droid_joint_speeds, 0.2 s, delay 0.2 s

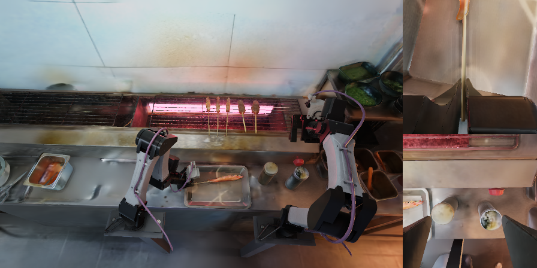R joints -15 74 67 -46 -10 -12, 311 -351 347, 63 1 -78, 1 -100 0, 87. L joints -24 135 23 61 41 38, 217 87 23, 16 -79 -60, -98 -22 2, 5. Camera -176 30 1063, 56 2 -83, 4 -100 0

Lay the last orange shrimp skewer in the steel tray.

[0.00, 0.00, 0.00, 0.00, 0.00, 0.00, 0.00, 0.00, 0.00, 0.00, 0.00, 0.00, -0.01, 0.73]
